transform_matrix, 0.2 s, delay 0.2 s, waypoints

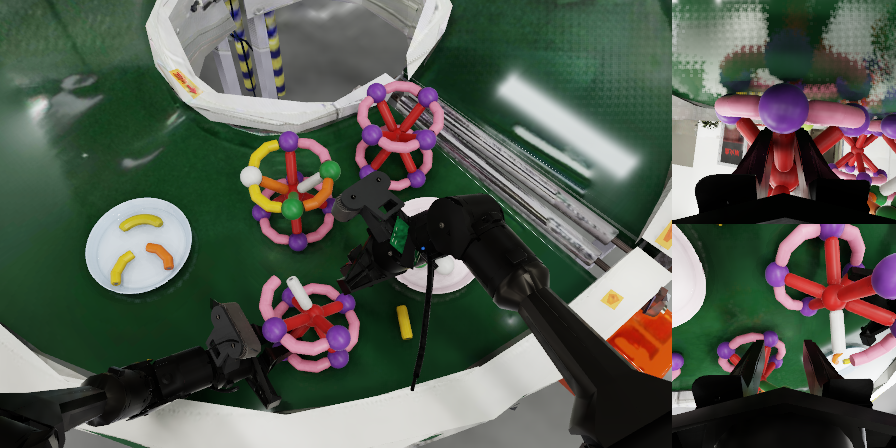R 327 -63 146, 18 45 -87, -63 74 25, 35. L 256 35 42, 40 -81 -43, 88 47 -9, 17. Camera 52 -24 838, 44 -2 -90, -6 -100 -1
right matrix: -0.758 -0.627 0.181 0.327 -0.503 0.737 0.451 -0.063 -0.416 0.251 -0.874 0.146; gripper: 0.035
left matrix: -0.279 0.875 0.395 0.256 0.339 0.475 -0.812 0.035 -0.898 -0.092 -0.429 0.042; gripper: 0.017

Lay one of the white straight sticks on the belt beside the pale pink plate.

right matrix: -0.660 -0.740 0.128 0.293 -0.569 0.604 0.558 -0.011 -0.490 0.295 -0.820 0.148; gripper: 0.034
left matrix: -0.274 0.878 0.392 0.256 0.344 0.471 -0.813 0.035 -0.898 -0.088 -0.431 0.042; gripper: 0.000
